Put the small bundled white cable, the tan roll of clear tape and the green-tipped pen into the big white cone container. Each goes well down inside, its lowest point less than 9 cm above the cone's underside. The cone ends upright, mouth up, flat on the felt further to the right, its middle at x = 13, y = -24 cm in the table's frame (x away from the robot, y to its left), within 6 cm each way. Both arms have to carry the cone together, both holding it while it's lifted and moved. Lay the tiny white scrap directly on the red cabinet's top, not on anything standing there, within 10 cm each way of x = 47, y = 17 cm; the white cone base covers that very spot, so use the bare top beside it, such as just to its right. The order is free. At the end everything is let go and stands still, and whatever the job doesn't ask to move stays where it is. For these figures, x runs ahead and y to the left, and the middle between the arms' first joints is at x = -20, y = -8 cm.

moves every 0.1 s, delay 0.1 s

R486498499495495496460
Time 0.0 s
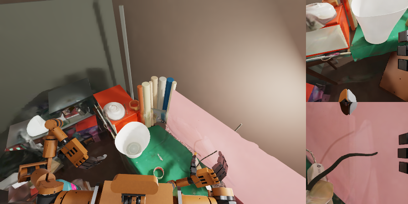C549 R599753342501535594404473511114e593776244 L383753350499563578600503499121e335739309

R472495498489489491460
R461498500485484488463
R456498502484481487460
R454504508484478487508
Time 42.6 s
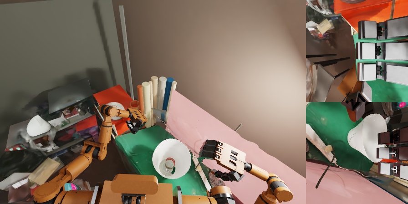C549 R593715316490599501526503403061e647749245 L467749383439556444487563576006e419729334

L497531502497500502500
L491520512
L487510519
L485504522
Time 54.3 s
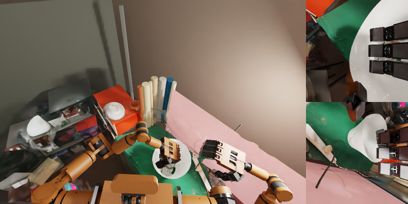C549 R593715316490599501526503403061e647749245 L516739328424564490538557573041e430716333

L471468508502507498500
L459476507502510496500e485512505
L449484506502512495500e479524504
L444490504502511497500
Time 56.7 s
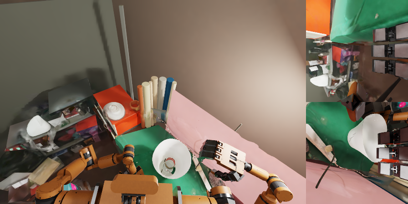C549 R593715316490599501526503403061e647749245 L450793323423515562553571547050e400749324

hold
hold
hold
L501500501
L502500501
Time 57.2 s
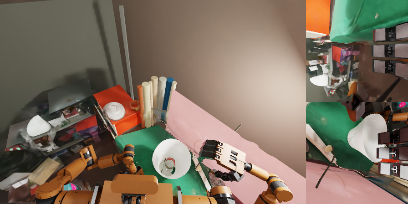C549 R593715316490599501526503403061e647749245 L450794323423515562552571547050e400749324

L502500501
L502500502
L501500502499500499500
L501501502
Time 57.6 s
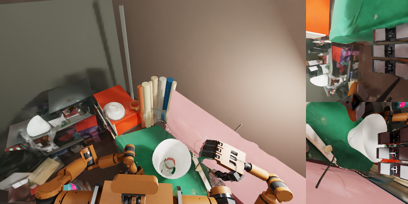C549 R593715316490599501526503403061e647749245 L451794324424516563553571547050e400749324

L502501502
L502500502
L500500500
L500500500
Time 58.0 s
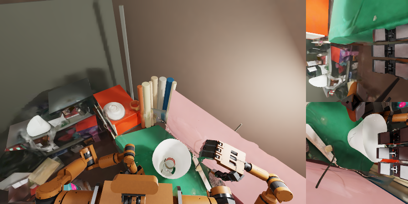C549 R593715316490599501526503403061e647749245 L451794324424516562553571546050e400749324

L500500500
L499500499
hold
hold
hold
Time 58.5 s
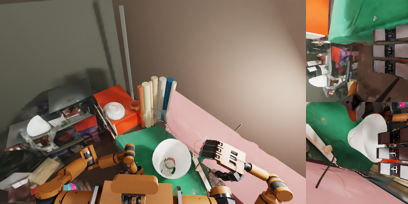C549 R593715316490599501526503403061e647749245 L452794324424516562553571546050e400749324

hold
R499498501e501499500
R498491501502499501500e504496501
R496482501505498502500e507493502
R493473502508497503500e510489504
R490464501510497504500e513485505
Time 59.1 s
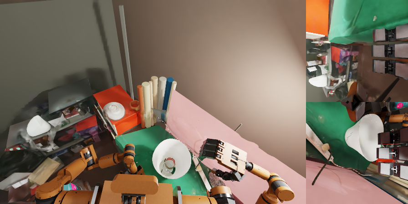C549 R592708316487599507528511405061e650745246 L452794324424516562553571546050e400749324

R487456500511496505500e516481505
R485449498512495506500e519477507
R483443495512495508500e520473507
R481438493511495509500e520469507
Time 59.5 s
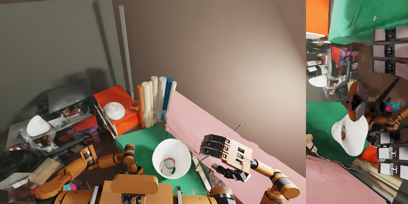C549 R586687316477594524532530410061e658736248 L452794324424516562553571546050e400749324

R479435491510495509500e520465509
R477432490509496510500e520461508
R475432489507496511500e518458507
R474433490504497510500e516454508
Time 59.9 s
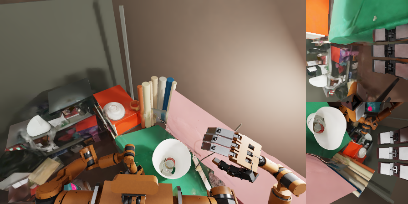C549 R576658313462585536531548418061e666720251 L452794324424516562553571546050e400749324

R474435491501498510500e514451507
R472440495498500510500e511449505
R470446499495501509500e507448504
R469454505493503507500e503446503
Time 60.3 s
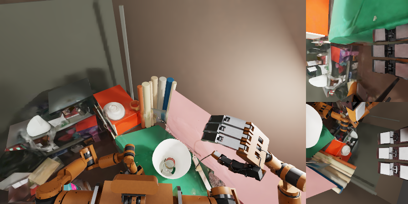C549 R565631311450579536523552418061e670700253 L452794324424516562553571546050e400749324

R468465512490506505500e500446502
R467474515488508503500e496446499
R467485518487509500500e492446498
R468498522486511497500e488449497
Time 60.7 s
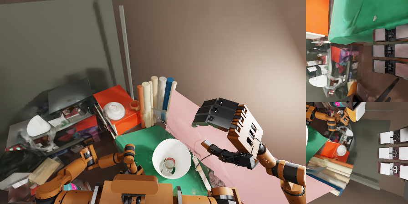C549 R551620318450582529511539408061e669677253 L452794324424516562553571546050e400749324

R470511525484513495500e485450496
R473521524483513493500e482453495
R480530524485515490500e480457494
R483538520484514489500e479460493
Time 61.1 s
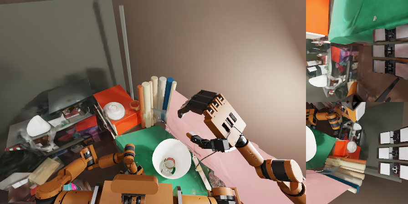C549 R541628329464592517493516402061e662658252 L452794324424516562553571546050e400749324

R489541516486514488500e478464494
R495544513486514487500e478468494
R499544509487513486500e478471493
R501542504488511487500e479475494
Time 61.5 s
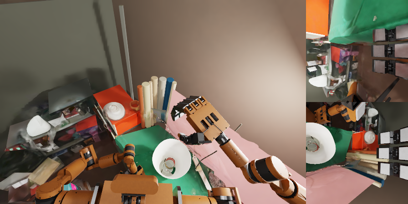C549 R538647335484599503474499403061e653644250 L452794324424516562553571546050e400749324

R505537501490510489500e482480494
R506532499492509490500e484484495
R506526499493507492500e487487496
R505518499495504494500e491491497
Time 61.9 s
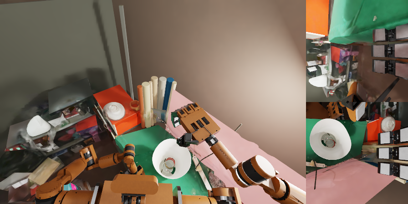C549 R541660336499600491461491408061e647636248 L452794324424516562553571546050e400749324

R503510498497502496500e495495498
R501504499e498498499
hold
hold
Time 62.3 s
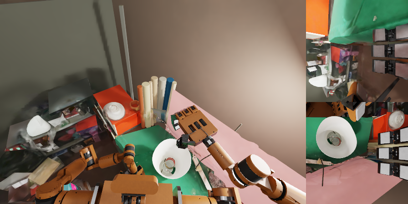C549 R542663335502599488459490409061e644634248 L452794324424516562553571546050e400749324

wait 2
R494515505496496499500
R487530509492493498500
R481542512489491496500
R477550514487489494500
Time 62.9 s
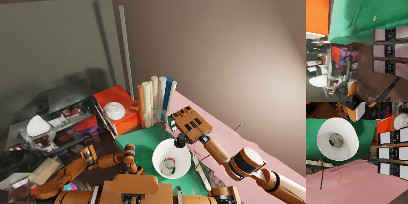C549 R537673338506598479467482407061e642631257 L452794324424516562553571546050e400749324

R473553514487489493500
R472553514488491492500e465481550
R470552514489493492500e458483550
R469551513489493492500
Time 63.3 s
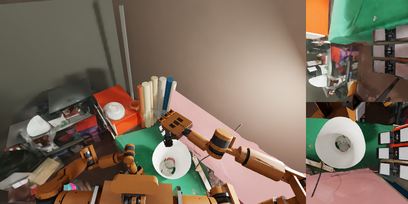C549 R525695345520591464477469408061e630625278 L452794324424516562553571546050e400749324

R469552512490494491500
R468551512491495492500
R468551511492495493500
R468551511492496493500
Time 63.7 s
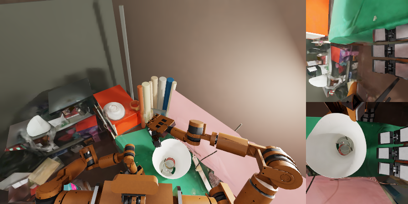C549 R512716351534582454480459411061e611626300 L452794324424516562553571546050e400749324

R469552510493496493500
R469552509494497494500
R470553509495497494500
R471554508496497494500
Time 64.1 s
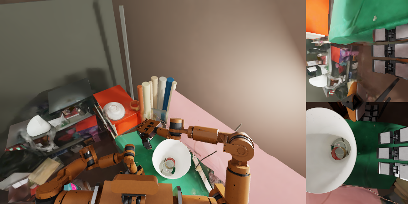C549 R499738355543574449481453414061e592636318 L452794324424516562553571546050e400749324

R473555507496498495500
R474555507496498495500
R476553505497498496500e473551528
R478553501497498496500e477554525
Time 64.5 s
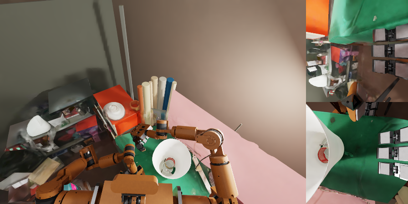C549 R488761359550568447479450416061e576651330 L452794324424516562553571546050e400749324

R486548492498499497500
R490541482498500498500
R498531474e493521506
R503524469e503520508
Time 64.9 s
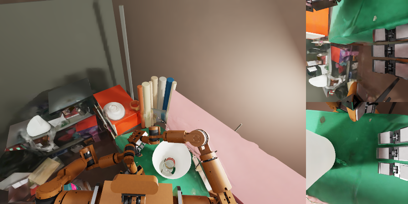C549 R484778352553565446478448417061e569665335 L452794324424516562553571546050e400749324

R505519472
R504515475
R503510483e509519508
R502505491e513522509
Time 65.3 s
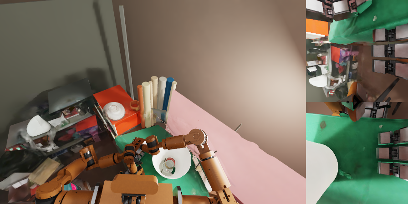C549 R485785341554565447479449417061e570671337 L452794324424516562553571546050e400749324

R499502494
hold
hold
hold
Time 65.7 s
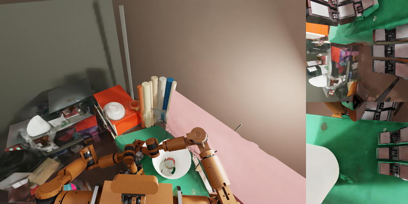C549 R485786340554565446479449417061e572677339 L452794324424516562553571546050e400749324

hold
R500501500
R500502500
R500502500e509515505
R500503500e511520506
R500503500
R500503499
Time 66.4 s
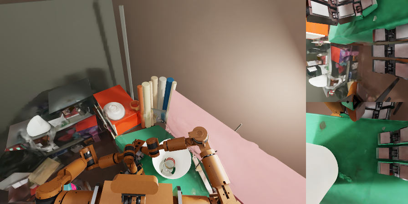C549 R485787341554565446479449417061e574681340 L452794324424516562553571546050e400749324

R500503500
R500503500e508516504
R500503500e509519504
R500502500
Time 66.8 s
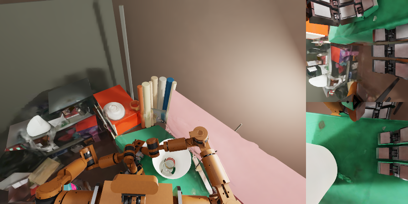C549 R485788341554565446479449417061e575684341 L452794324424516562553571546050e400749324

R500500500
hold
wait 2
R497501496
R495501493
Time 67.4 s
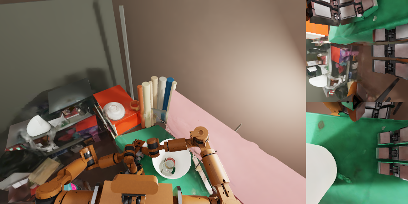C549 R485788341553565446478449417061e576686341 L452794324424516562553571546050e400749324

R496500494
R496500494e502514501
R496500493e503517502
R497502494
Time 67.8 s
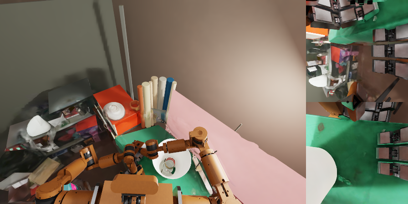C549 R482788338554565447479449417061e575689341 L452794324424516562553571546050e400749324

R497502495
R497500495
R497500495e501513500
R497500496e503516501
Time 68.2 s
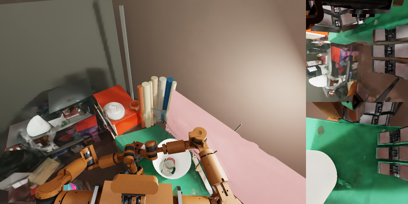C549 R482788337554566447478450416061e574692341 L452794324424516562553571546050e400749324

R497500496
R497500496
R498500496
R498500497e502512500
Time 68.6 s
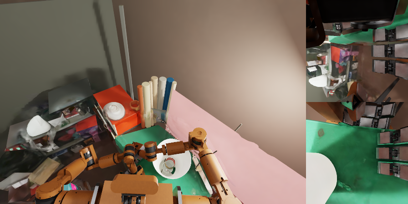C549 R480788335553566447478450416061e574696341 L452794324424516562553571546050e400749324

R498500497e503515500
R499500497
R499500497
R498500497
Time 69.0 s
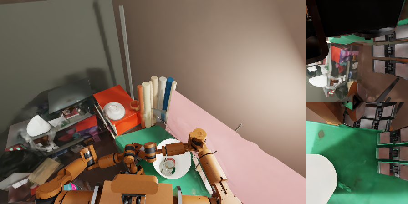C549 R480788334554566447478450416061e574699341 L451794324423516562553571547050e400749324

R498500497
R499500498e503513499
R499500498e503515499
R498500497
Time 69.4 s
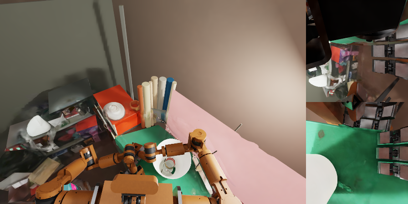C549 R480788334554566447478450416061e574701341 L451794324423516562553571547050e400749324

R498500496
R498499496
R497499496
R499501498e502513499
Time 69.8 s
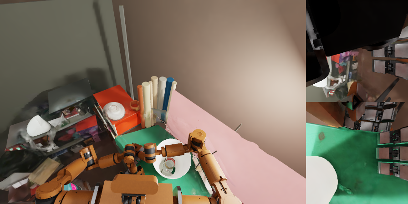C549 R479788332554565447478450416061e574703340 L452794324424516563553571546050e400749324

R500502499e503513499
hold
hold
hold
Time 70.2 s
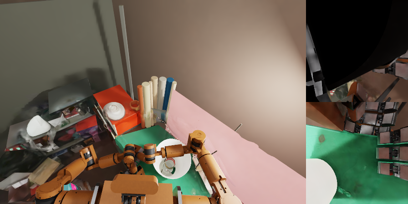C549 R478788331554565447479449417061e574706340 L452794324424517563553571546050e400749324

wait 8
R501496506
R502493512
R495490526
R488487537
R479484538
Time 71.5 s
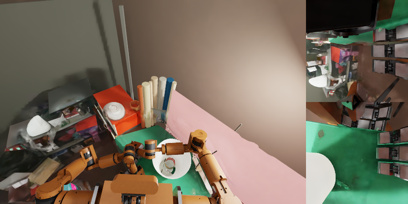C549 R478785342554565447478450416061e574704340 L452794324424517563553571546050e400749324

R474483539
R477486528
R483490517
R492495508e493505497
